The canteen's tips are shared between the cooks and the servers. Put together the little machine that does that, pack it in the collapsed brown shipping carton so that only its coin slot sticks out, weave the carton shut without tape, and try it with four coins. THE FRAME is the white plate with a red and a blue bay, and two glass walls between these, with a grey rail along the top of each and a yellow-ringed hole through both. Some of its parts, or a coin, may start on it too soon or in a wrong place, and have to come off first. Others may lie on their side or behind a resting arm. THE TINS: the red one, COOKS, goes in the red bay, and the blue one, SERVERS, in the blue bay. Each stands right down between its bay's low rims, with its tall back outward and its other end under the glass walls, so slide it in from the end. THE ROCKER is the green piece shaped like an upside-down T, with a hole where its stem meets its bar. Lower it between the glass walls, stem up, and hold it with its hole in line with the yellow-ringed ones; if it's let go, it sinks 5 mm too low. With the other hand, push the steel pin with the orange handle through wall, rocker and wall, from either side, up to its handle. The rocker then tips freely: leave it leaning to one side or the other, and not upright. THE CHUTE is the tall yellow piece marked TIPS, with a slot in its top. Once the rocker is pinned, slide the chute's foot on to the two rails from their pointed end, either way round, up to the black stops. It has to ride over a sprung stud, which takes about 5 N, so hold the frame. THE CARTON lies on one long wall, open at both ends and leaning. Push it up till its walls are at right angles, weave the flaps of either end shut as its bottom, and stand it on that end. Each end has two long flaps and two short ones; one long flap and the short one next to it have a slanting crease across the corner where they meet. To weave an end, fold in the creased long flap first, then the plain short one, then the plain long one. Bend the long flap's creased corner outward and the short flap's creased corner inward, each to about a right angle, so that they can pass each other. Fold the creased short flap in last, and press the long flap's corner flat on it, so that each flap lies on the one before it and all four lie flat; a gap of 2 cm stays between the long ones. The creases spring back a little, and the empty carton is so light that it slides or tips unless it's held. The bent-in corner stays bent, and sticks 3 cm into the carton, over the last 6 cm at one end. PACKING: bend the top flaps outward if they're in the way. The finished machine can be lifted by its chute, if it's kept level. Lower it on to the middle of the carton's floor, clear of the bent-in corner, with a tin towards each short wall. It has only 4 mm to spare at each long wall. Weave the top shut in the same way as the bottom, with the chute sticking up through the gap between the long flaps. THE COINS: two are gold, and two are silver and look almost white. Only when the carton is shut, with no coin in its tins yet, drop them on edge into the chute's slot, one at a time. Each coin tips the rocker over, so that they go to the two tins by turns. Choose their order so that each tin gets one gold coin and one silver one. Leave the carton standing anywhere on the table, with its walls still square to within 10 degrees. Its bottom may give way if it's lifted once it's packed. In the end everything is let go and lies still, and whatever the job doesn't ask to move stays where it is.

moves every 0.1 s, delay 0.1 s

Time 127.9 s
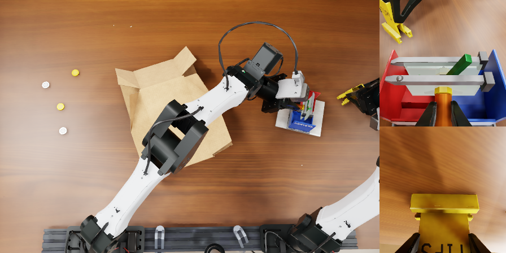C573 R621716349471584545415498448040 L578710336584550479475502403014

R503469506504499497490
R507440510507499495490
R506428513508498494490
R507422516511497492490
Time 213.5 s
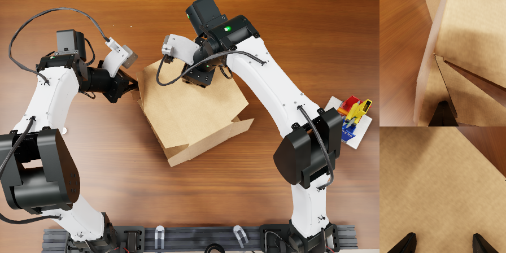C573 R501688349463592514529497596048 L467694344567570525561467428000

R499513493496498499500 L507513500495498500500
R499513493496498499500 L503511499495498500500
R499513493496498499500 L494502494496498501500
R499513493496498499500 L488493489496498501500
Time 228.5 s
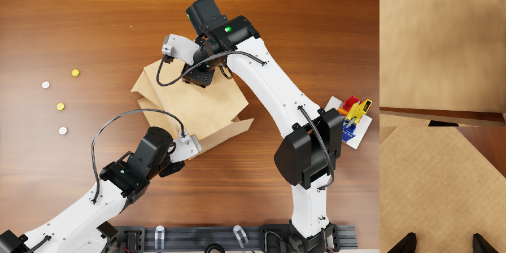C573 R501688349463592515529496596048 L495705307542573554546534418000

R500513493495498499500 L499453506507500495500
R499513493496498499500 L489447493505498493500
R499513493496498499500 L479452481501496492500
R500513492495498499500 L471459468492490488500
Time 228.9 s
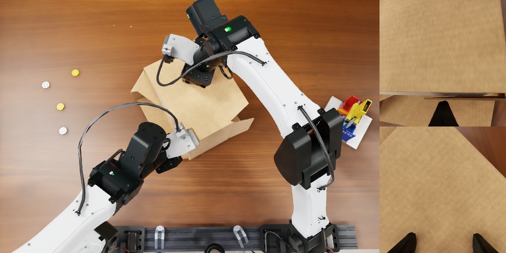C573 R501688349463592515529496596048 L492692307544569558549536421000

R500513493495498499500 L469459464486485483500
R499513493496498499500 L476462469486484480500
R499513493496498499500 L483469475487484480500
R500513492495498499500 L487486482484483480500
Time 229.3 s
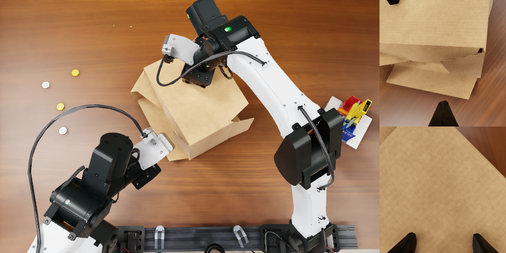C573 R501688349463592515529496596048 L481678297545568558565520426000

R500513492495498499500 L488498487481480479500
R500513493496498499500 L489511489477478477500
R499513493496498499500 L490518489475476476500
R500513492495498499500 L492523491474476474500
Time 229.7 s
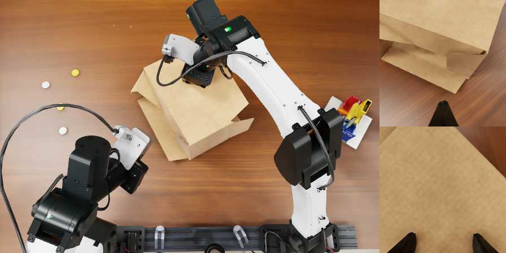C573 R501688349463592515529496596048 L477675294546568558579498439000

R500513492495498499500 L493528491474476473500
R499513493496498499500 L494534493472476472500
R499513493495498499500 L496535495472476472500
R500513492495498499500 L498538499472476470500
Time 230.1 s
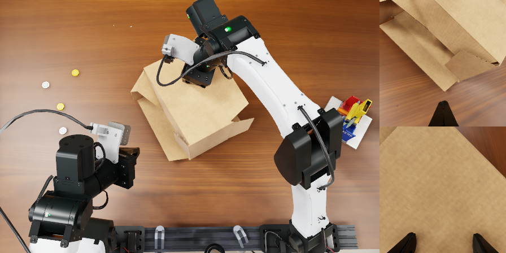C573 R501688349463592515529496596048 L472680295548567557588462471000

R500513493496498499500 L500541500473477469500
R499513493496498499500 L503550505473480469500
R500513493495498499500 L507557509473483470500
R500513492495498499500 L512568513472488471500
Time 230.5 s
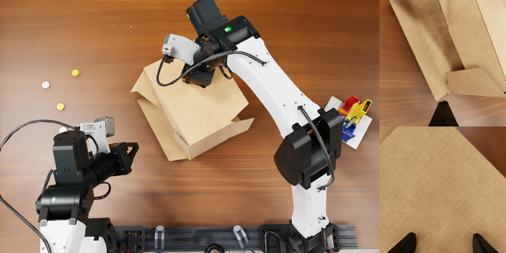C573 R501688349463592515529496596048 L470690302553562558576435500000

R499513493496498499500 L515575514472492472500
R499513493496498499500 L515570509473494476500
R500513493495498499500 L514563500474495479500
R500513492495498499500 L511549492482497485500
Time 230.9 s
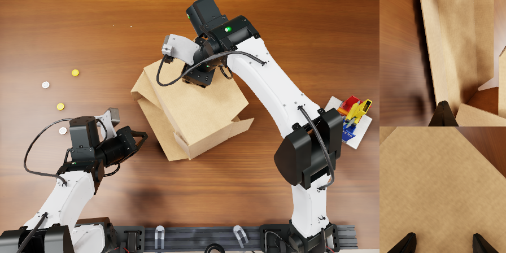C573 R501688349463592515529496596048 L472710314563558551557421520000

R499513493496498499500 L508545484486499490500
R500513493496498499500 L506532478488500494500
R500513492495498499500 L504520478490500496500
R500513492495498499500 L503510482493500497500
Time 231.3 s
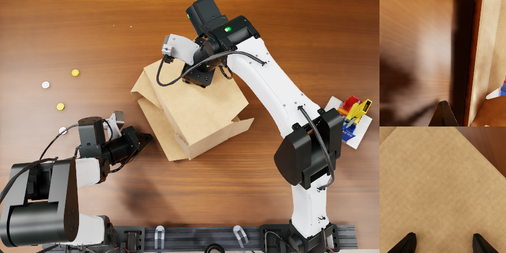C573 R501688349463592515529496596048 L474721315567557548550418528000

R499513493496498499500 L503509483494500498500
R499513493496498499500 L507509485494500498500
R500513492495498499500 L512508488494500498500
R500513492495498499500 L515509489493500498500
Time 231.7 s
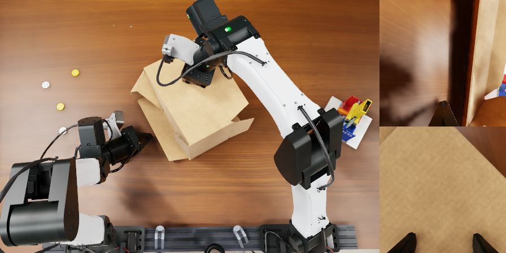C573 R501688349463592515529496596048 L474720316567556549549417527000

R499513493496498499500 L516511489492500499500
R499513493495498499500 L515501491492499500500
R500513493495499499500 L515490494492498500500
R499513493496498499500 L518481501495498500500
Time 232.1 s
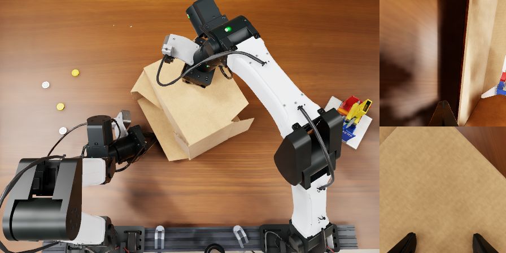C573 R501688349463592515529496596048 L479721316569556546548417528000

R499513493496498499500 L521475510
R500513492495498499500 L526482512
R500513493495498499500 L527489513
R499513493496498499500 L519495508498498500500
